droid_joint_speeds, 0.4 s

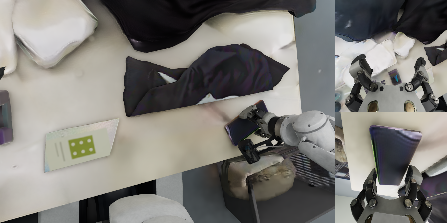R joints -33 -14 -11 -109 -110 -47 13, 226 -358 10, 1 0 -100, 78 63 1, 81. L joints 110 -79 -122 -133 51 -29 -60, 358 343 270, 79 -23 -57, -27 -96 0, 120. Camera 306 189 705, -6 -35 -93, 2 -94 35

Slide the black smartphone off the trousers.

[0.18, 0.06, -0.22, 0.00, -1.06, 0.05, -0.80, 0.34, 0.00, 0.00, 0.00, 0.00, 0.00, 0.00, 0.00, 0.00]
